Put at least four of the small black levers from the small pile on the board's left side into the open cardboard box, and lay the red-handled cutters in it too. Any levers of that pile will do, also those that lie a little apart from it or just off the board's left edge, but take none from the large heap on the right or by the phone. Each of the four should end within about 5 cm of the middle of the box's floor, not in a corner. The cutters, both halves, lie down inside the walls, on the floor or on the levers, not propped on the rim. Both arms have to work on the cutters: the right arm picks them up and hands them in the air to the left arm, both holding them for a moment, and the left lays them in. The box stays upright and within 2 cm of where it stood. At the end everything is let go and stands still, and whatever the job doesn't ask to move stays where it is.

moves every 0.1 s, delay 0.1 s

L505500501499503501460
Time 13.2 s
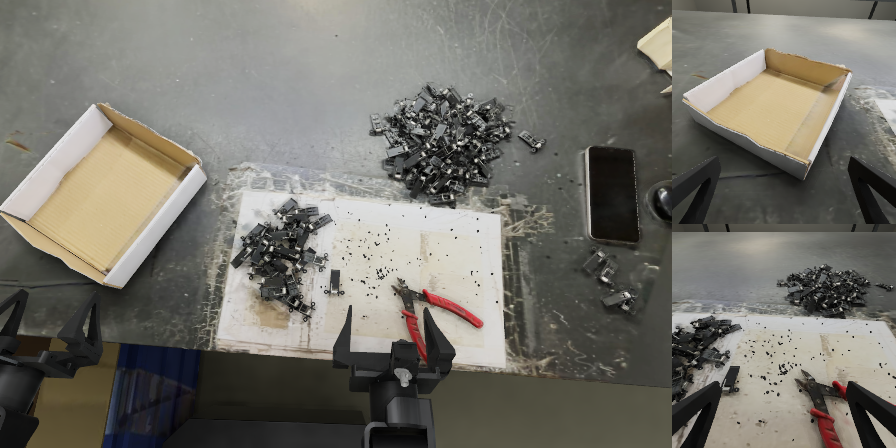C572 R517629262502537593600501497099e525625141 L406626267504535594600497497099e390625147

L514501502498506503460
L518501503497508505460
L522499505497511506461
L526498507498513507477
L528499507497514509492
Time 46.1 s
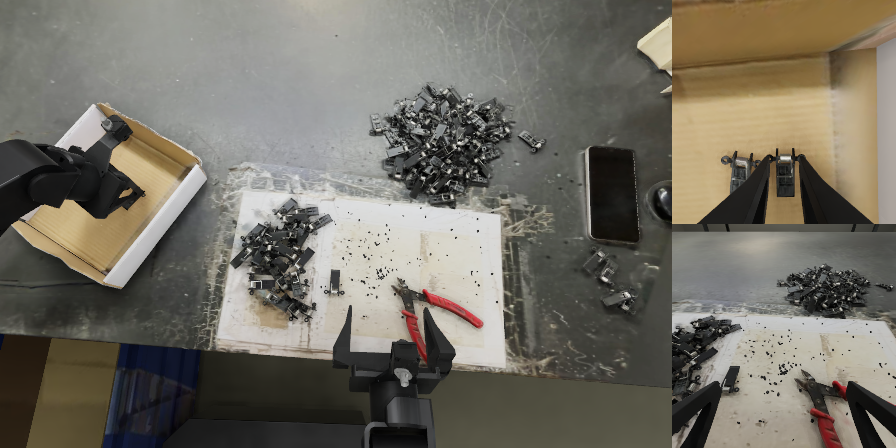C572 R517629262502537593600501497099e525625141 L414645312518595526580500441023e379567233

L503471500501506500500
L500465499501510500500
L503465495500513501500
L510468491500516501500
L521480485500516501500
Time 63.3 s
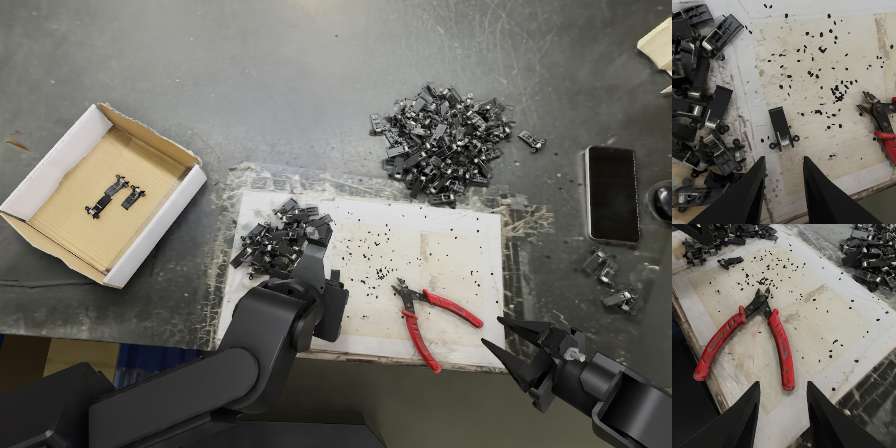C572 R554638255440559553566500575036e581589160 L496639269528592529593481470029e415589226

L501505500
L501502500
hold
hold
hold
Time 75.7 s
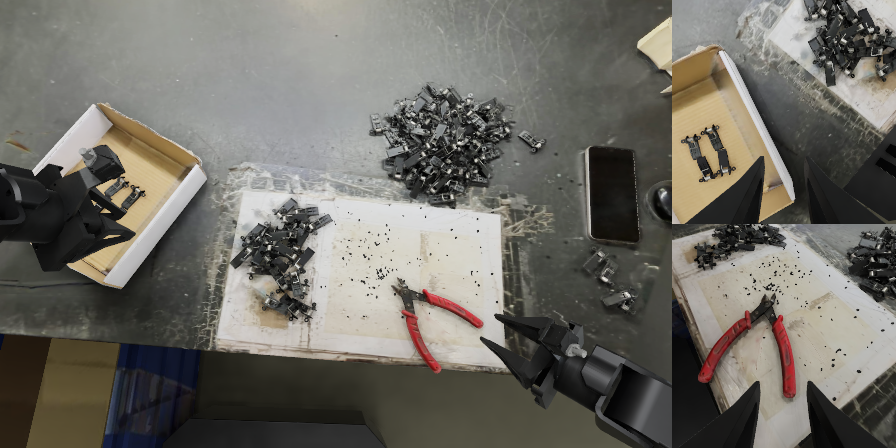C572 R553637256436558550562500579036e582587163 L432615287532593518553499415031e359560226

R504503501 L540491480503512495500
R503502500 L531493485502509496500
R502501500 L528493485502508496500
R502501499 L530493483502509496500
R502501499 L536492481502510496500
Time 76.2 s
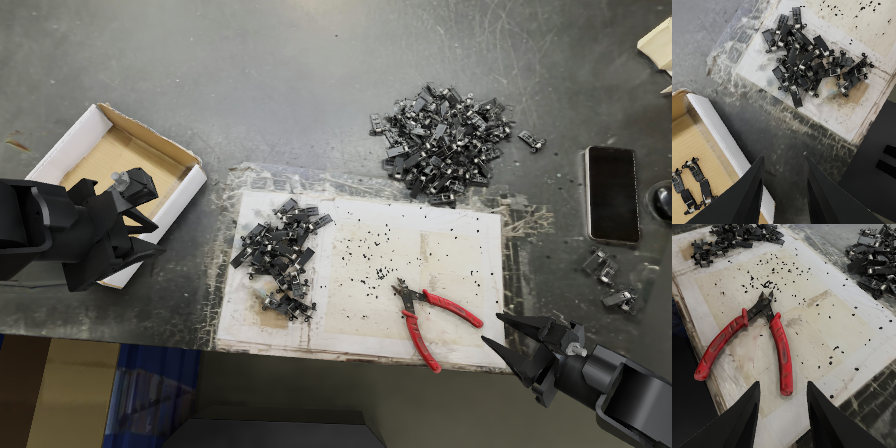C572 R554637256436559550562500579036e582586163 L444612281539591517542499409031e362561227

R502501499 L528494485502508497500e509510502
R502501499 L521495488502507497500e507510501
L518498489501506496500
L519496491501506497500
L520495491501505497500
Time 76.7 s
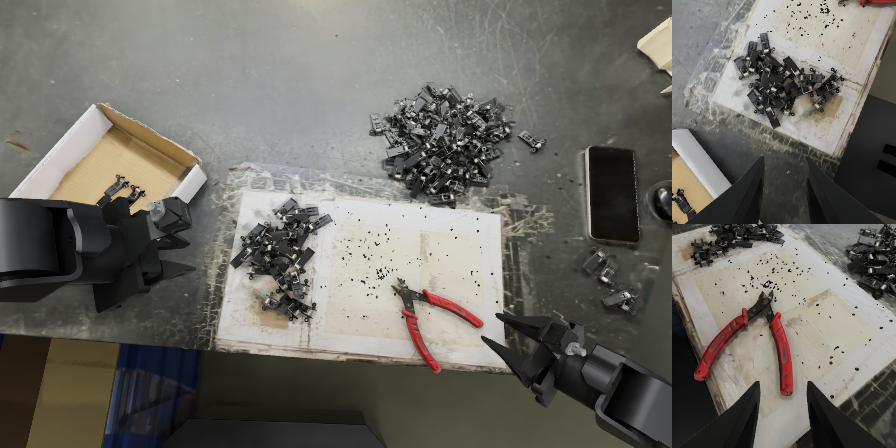C572 R554637256436559550562500579036e582586163 L456611275544589515531500405031e367564229

L514496493501504498500
L509501495501503499500
L507504497
L508505496
L508506497
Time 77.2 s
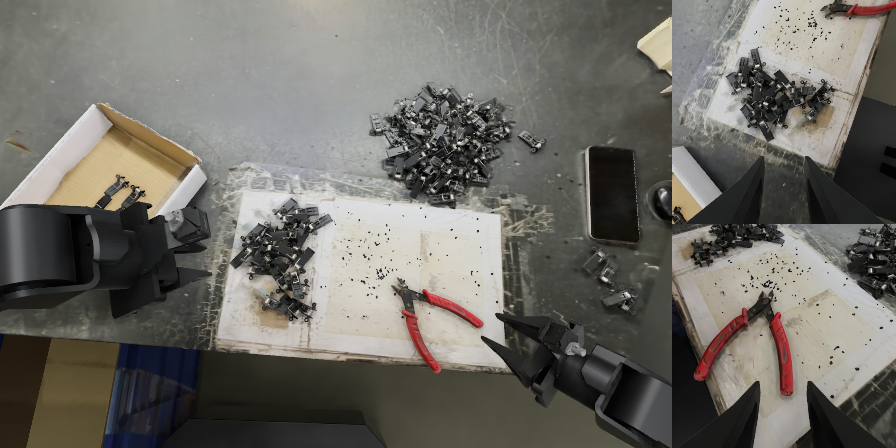C572 R554637256437559550562500579036e582586163 L461611274546587515528502404031e369565230

L507507498
L505507499
L502506499
L500504499
L500503500
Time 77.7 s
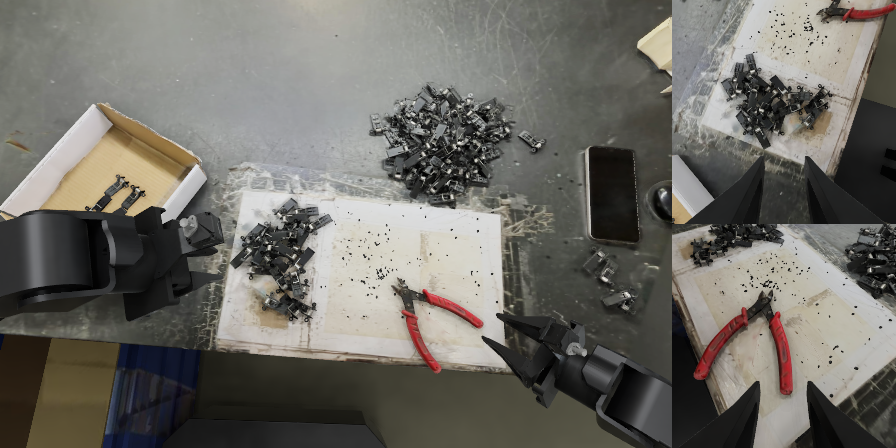C572 R554637256437559550562500579036e582586163 L463612273547587515527502404031e371566230

L500503500
L500503499
hold
hold
hold
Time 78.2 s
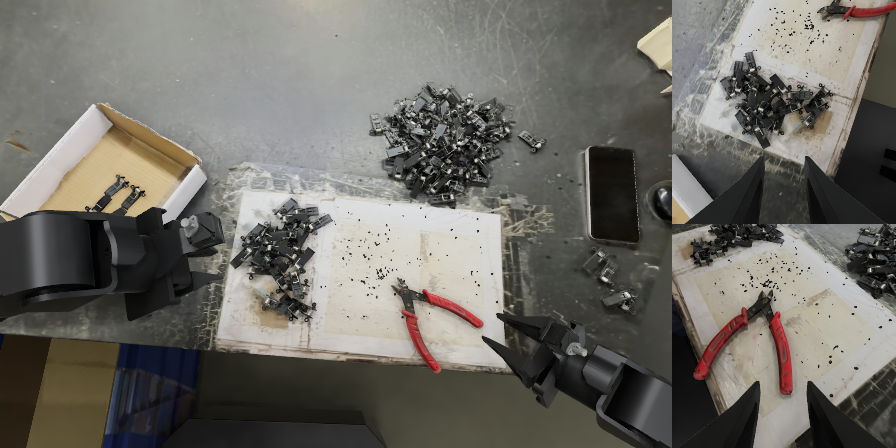C572 R554637256437559550562500579036e582586163 L462613273547587514528501404031e371566230

hold
R498506502
R496511504
R493512506
R490510508
R488510507
R491507506
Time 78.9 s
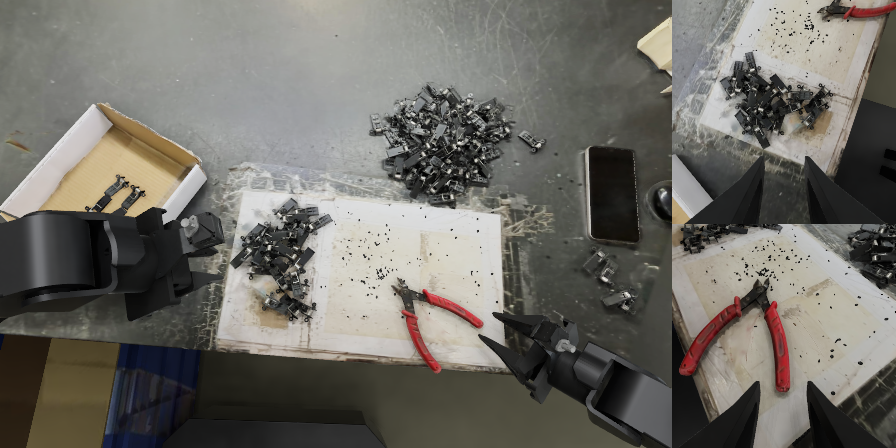C572 R554643257438560550562499578036e581588165 L462613273547587514528501404031e371566230

R492506505
R492505506
R491506505
R490506506
R492504505
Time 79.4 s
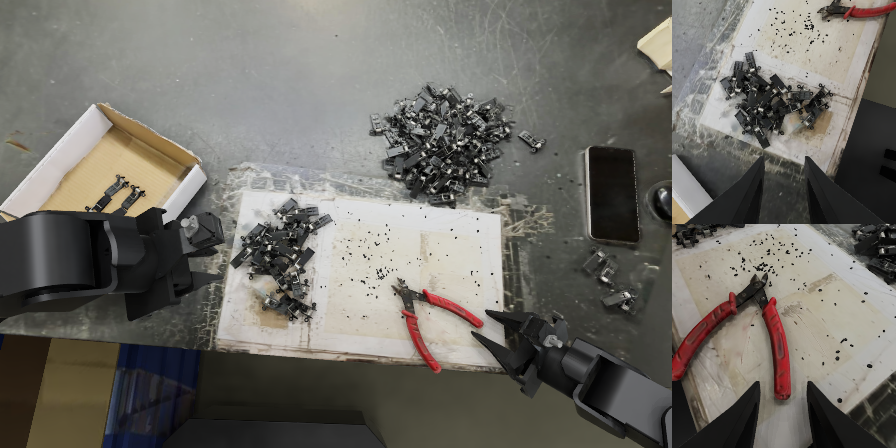C572 R553646258438560550562499578036e579589167 L462613273547587514528501404031e371566230

R493501504
R494500503
R494500503
R494500503
R495499503
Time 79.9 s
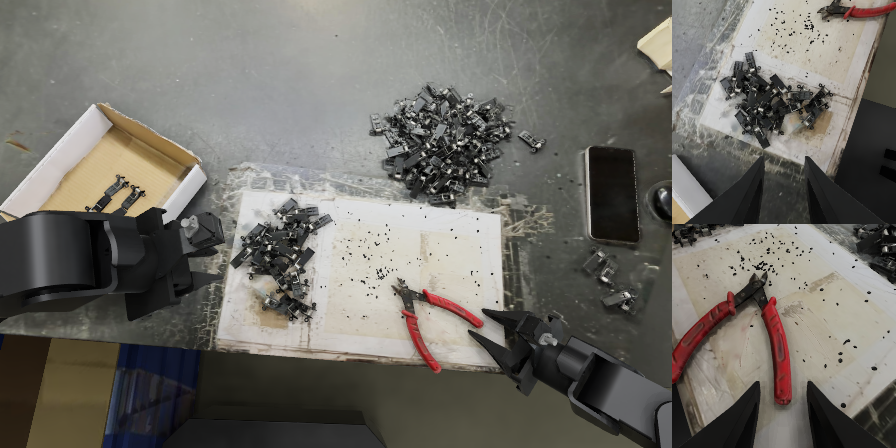C572 R552646259437560550562500578036e579589167 L462613273547587514528501404031e371566230

R498499502
hold
hold
hold
R499500500500499500464
R499500500500499500464
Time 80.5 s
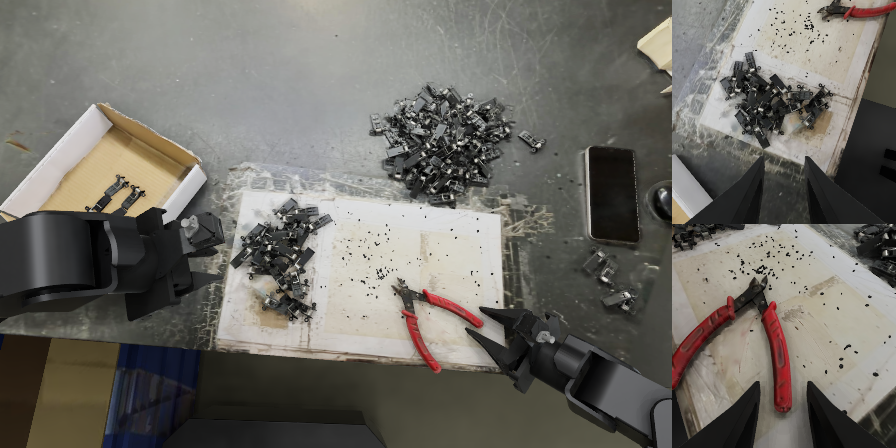C572 R552646259437559550562499578022e578590168 L462613273547587514528501404031e371566230

R500500500500500500478
R500500500500500500486
R500500500500500500486
R500500500500500500486
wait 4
R499491500
R498482500500499500490
R492472501501496500490
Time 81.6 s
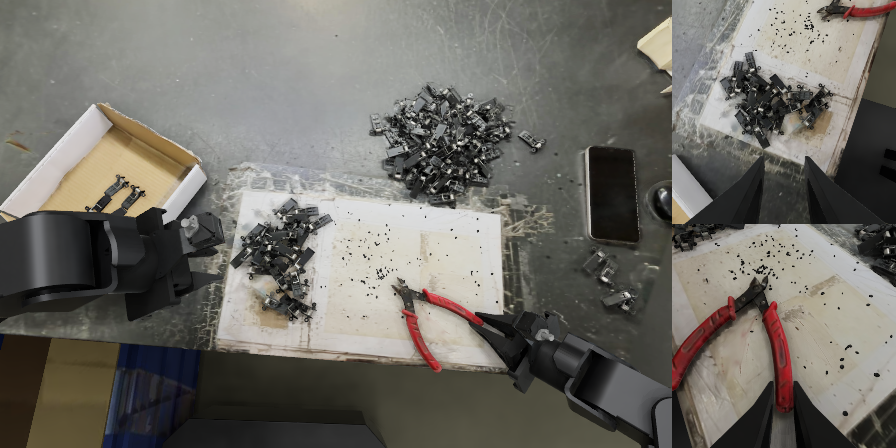C572 R551645259437561548562501579015e579589169 L462613273547587514528501404031e371566230

R485462504502493500490
R476460507503490499490
R468458512504489499490
R461469511504489499490
R460485507502490499490
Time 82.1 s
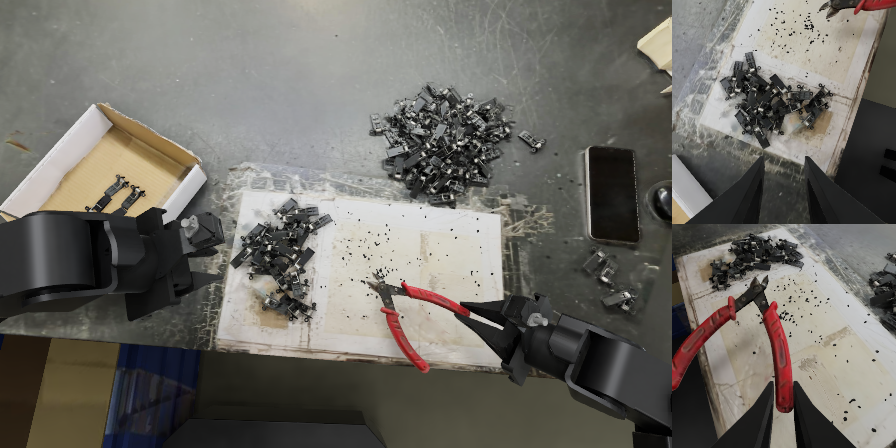C572 R539630263431560540551500586015e578588173 L462613273547587514528501404031e371566230

R457494505501491501490
R469494505502493501490
R472491506502494500490e495498515
R469491507501493499490e494497518
R462489506502491500490
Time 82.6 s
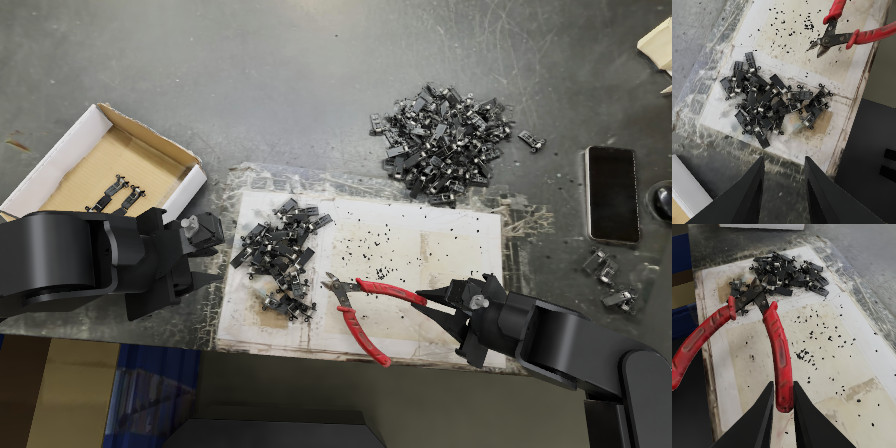C572 R525630265428561533542501591015e574589180 L462613273547587514528501404031e371566230

R470490506502494502490
R470493503501493501490
R469494505501493500490
R460490509501492501490
R471492506501494501490
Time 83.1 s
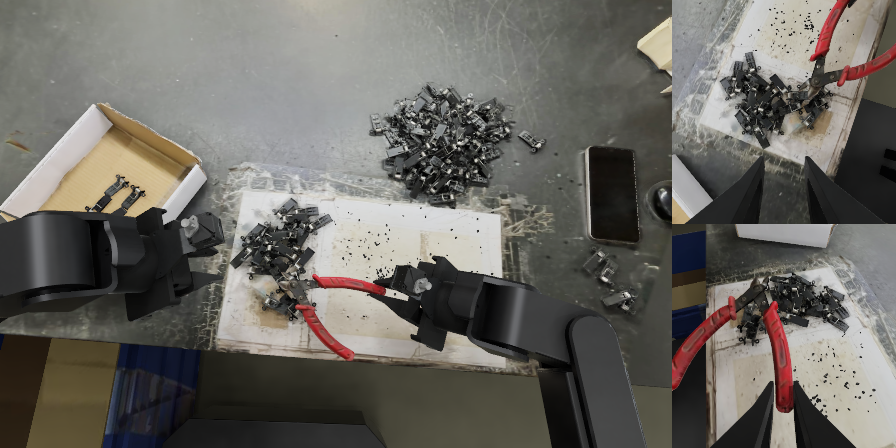C572 R507626269424560524530500596015e568590189 L462613273547587514528501404031e371566230

R475495505501495500490
R473498505500494500490
R466495507500493501490
R476495506500496501490e490495517
R485498504500497500490e495493513
